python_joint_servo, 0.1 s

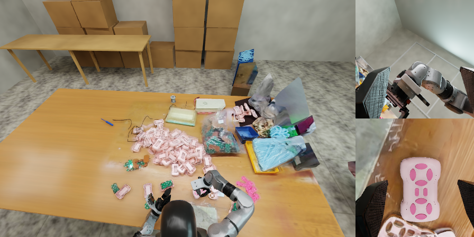R joints -68 -68 64 -6 23 20 67, 260 -117 70, -7 40 -92, 97 25 3, 65. L joints -1 40 -36 -16 -89 -18 -50, 224 52 178, 52 -61 59, -75 0 66, 65. Camera -63 -5 1036, 69 -2 -72, -6 -100 -3
right.servo_j([-1.192, -1.180, 1.126, -0.101, 0.405, 0.352, 1.164])
right.gripper.move(0.065)
left.servo_j([-0.015, 0.693, -0.626, -0.274, -1.559, -0.313, -0.881])
left.gripper.move(0.065)

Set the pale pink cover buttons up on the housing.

right.servo_j([-1.218, -1.207, 1.105, -0.108, 0.429, 0.355, 1.201])
right.gripper.move(0.066)
left.gripper.move(0.066)
